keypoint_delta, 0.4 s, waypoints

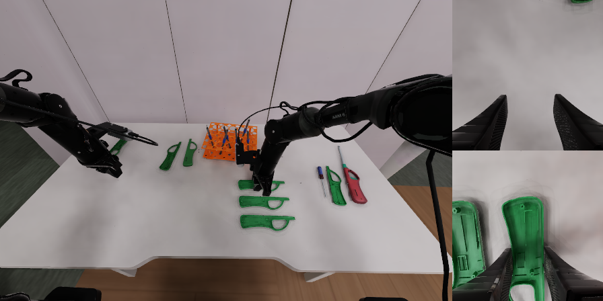R 104 464 313, -13 99 -1, 3 1 100, 31. L -339 388 305, 5 99 11, 92 -1 -39, 44. Camera 479, 0 70 71, 100 -1 0

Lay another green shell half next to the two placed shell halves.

R500500500500500486501500515 L500500500504500498496500502
